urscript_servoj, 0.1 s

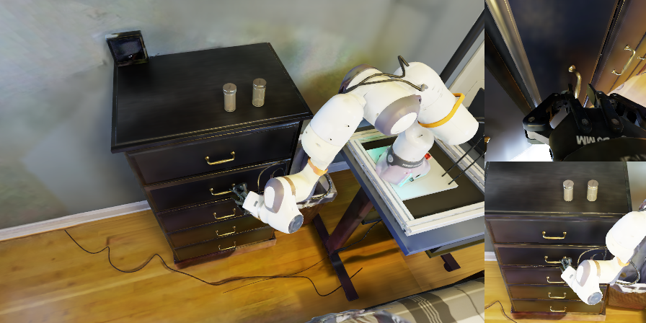R joints 7 50 0 -105 -97 126 77, 658 -81 -326, 42 -76 -50, -1 55 -84, 34. Camera 785 508 658, -16 -59 -79, -97 24 2
servoj([0.1207, 0.8801, 0.0051, -1.8274, -1.7006, 2.1912, 1.3357])
rq_move(157)

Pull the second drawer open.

servoj([0.1014, 0.9195, -0.0010, -1.7783, -1.7256, 2.2104, 1.3294])
